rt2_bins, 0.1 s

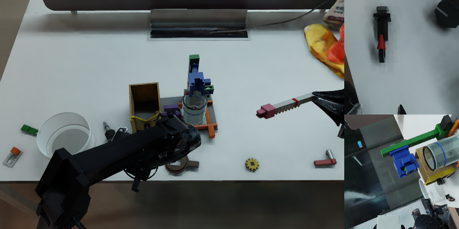R 420 -317 254, 46 86 -23, -40 -3 -92, 14. L 305 124 71, 16 56 -81, 97 -25 2, 24. Camera -4 -5 852, 51 4 -86, 6 -100 0

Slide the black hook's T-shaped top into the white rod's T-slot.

0 128 128 128 128 128 128 255 128 128 128 128 129 128 189
